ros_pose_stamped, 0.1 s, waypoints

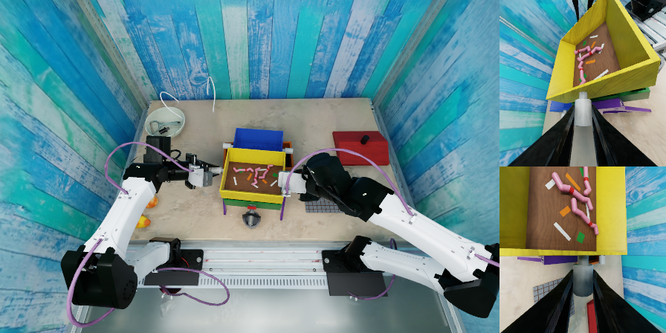R 218 -97 212, 57 44 -69, 79 -8 61, 23. L 244 151 211, 28 -84 -47, -79 8 -61, 22. Camera -108 22 852, 49 3 -87, 1 -100 -2
right_pose: {position: {x: 0.2179, y: -0.0971, z: 0.2121}, orientation: {x: 0.623, y: 0.675, z: 0.389, w: 0.066}}
right_gripper: {position: 0.0226}
left_pose: {position: {x: 0.2439, y: 0.1508, z: 0.2114}, orientation: {x: 0.459, y: -0.724, z: 0.500, w: 0.127}}
left_gripper: {position: 0.0224}

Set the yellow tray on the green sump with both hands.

right_pose: {position: {x: 0.2219, y: -0.0971, z: 0.1982}, orientation: {x: 0.621, y: 0.675, z: 0.393, w: 0.068}}
right_gripper: {position: 0.0000}
left_pose: {position: {x: 0.2470, y: 0.1499, z: 0.1981}, orientation: {x: 0.455, y: -0.723, z: 0.506, w: 0.123}}
left_gripper: {position: 0.0000}
